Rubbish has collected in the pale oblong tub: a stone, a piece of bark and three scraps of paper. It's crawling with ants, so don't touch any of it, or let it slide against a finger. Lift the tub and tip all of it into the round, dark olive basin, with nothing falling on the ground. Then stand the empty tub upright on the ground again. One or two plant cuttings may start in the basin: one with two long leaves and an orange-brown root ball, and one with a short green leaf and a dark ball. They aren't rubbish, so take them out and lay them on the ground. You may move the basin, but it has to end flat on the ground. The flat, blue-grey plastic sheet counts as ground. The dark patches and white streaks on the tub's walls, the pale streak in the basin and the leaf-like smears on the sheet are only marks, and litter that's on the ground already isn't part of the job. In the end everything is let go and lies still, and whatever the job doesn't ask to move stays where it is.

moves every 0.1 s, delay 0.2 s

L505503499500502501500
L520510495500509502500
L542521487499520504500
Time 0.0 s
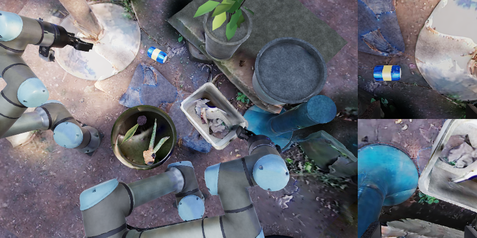C578 R569695279521588541412499548087 L403691374525588540415500553088

L564532476499531506500
L579542463499540508500
L589550447499547509500
L591557430499553509500
L588562412500558509500
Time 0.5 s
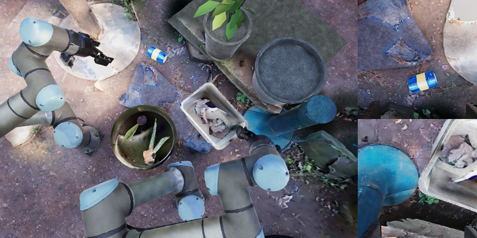C578 R569695279521588541412499548087 L427703364532591528443495582088

L578566397501561509500
L564567385501563508500
L546566379500562507500
L527563379500561506500
L510558384500557505500
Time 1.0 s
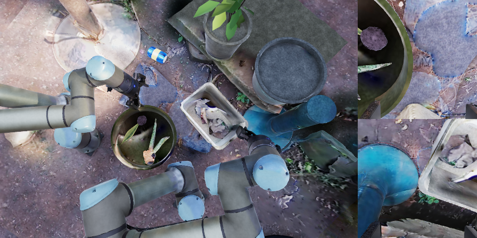C578 R569695279521588541412499548087 L464735315529595494541493591088

L496553394500552504500
L486545409499546503500
L482537427499538502500
L482527447499529501500
L488517467499517501500
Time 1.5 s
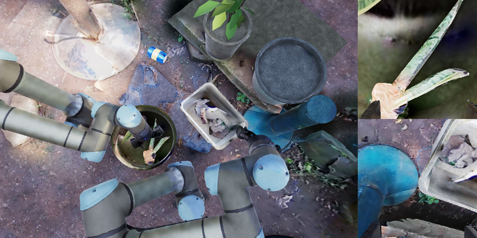C578 R569695279521588541412499548087 L462758270511597477594498534088

L494508486500508501500
L499502496
hold
hold
hold
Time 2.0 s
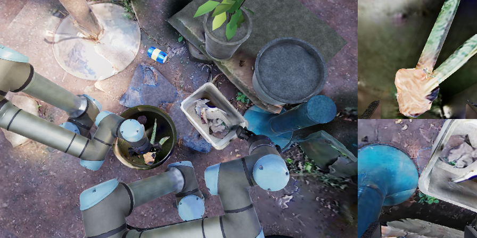C578 R569695279521588541412499548087 L459762262506597475598499520088

hold
L499506499
L499512498
L498517497
L499517497
L498517497
L498517497
L498514498
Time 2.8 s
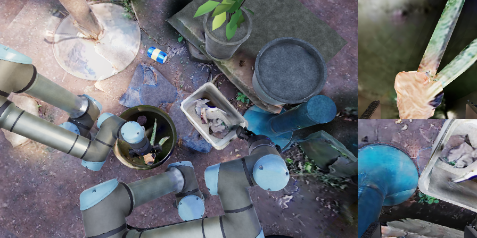C578 R569695279521588541412499548087 L459767261506597475598499520088

L499514497
L500514497
L501517496
L501517496
L501515496
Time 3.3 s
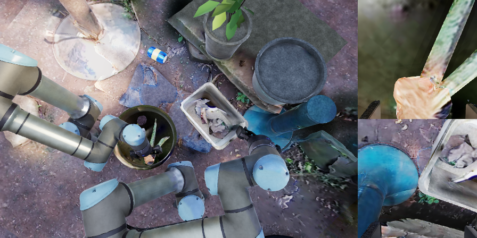C578 R569695279521588541412499548087 L459774259506597475598499520088

L500509498500500500460
L500503500500500500460
L499500500500500500460
L499500500500500500460
L500500500500500500460
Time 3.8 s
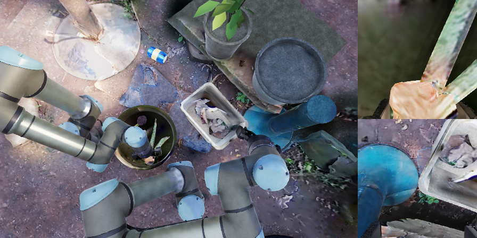C578 R569695279521588541412499548087 L459778258506597475598499520060

L500501501500499500460
L500500501500499500460
hold
hold
hold
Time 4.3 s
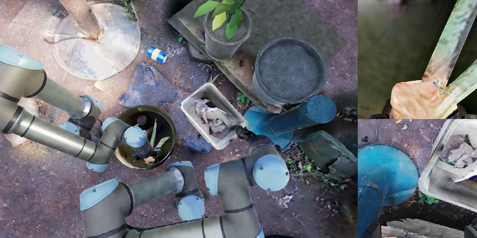C578 R569695279521588541412499548087 L459778258506597475598499520059

hold
L500487502
L501474504
L504456513
L507448520
L510445530
L511447534
